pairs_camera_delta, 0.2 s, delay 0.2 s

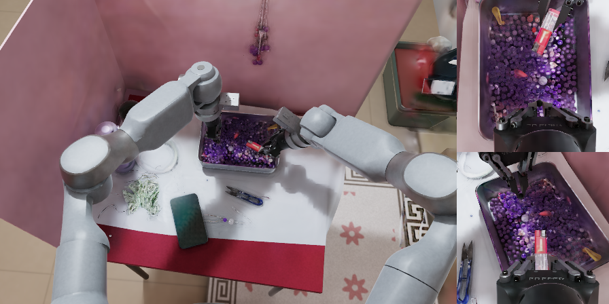R 105 -9 1228, -41 18 90, 50 -78 38, 22. L -31 -37 1240, 12 43 89, -9 90 -43, 11. Camera 1151, 2 -42 -91

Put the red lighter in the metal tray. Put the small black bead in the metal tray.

R: position x=+0 y=+2 z=+10 rotation rx=+0.3 ry=+0.3 rz=-0.2 grip=-11 | L: position x=-2 y=+1 z=+8 rotation rx=+0.3 ry=-0.3 rz=+0.4 grip=-11
